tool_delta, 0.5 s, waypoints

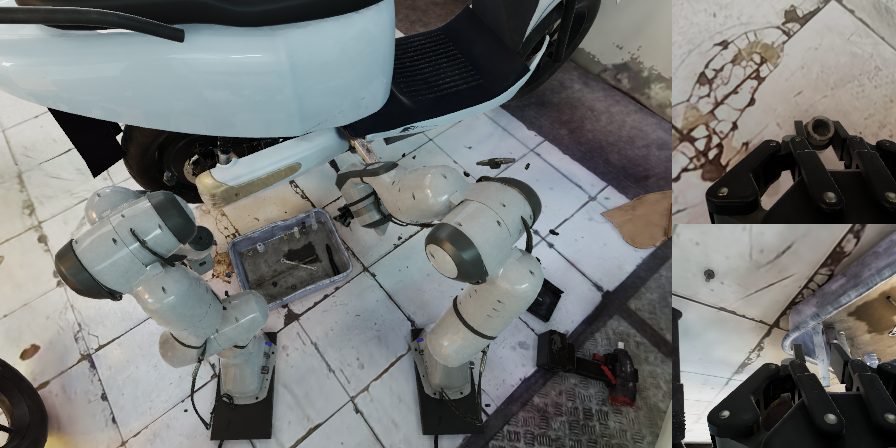R -2 1079 614, -54 81 22, -42 -3 -91, 33. L -539 1144 488, -48 85 21, 21 -12 97, 31. Camera 1208, -1 88 47, 100 1 0

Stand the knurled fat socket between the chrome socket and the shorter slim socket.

R559460437523516515499 L403585392466499524469
